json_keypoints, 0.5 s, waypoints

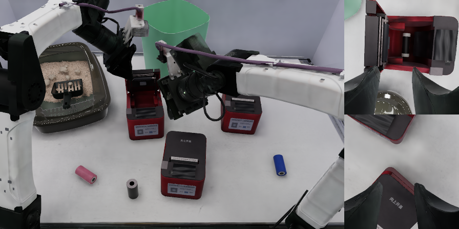R 283 -30 171, 55 38 -75, 57 -82 0, 41. L 426 104 184, 13 -70 -70, -99 -17 -1, 38. Camera -243 3 699, 69 -2 -72, -1 -100 2
{"right": {"points": [218.0, -74.9, 260.6, 265.8, -4.4, 170.6, 300.9, -54.9, 170.8]}, "left": {"points": [411.1, 187.9, 268.8, 398.1, 99.1, 184.1, 454.9, 108.9, 184.7]}}

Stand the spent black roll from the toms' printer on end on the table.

{"right": {"points": [219.9, -73.8, 259.0, 266.3, 1.4, 172.0, 303.7, -48.4, 171.3]}, "left": {"points": [405.7, 166.9, 252.1, 384.7, 94.1, 154.6, 442.4, 101.3, 154.2]}}
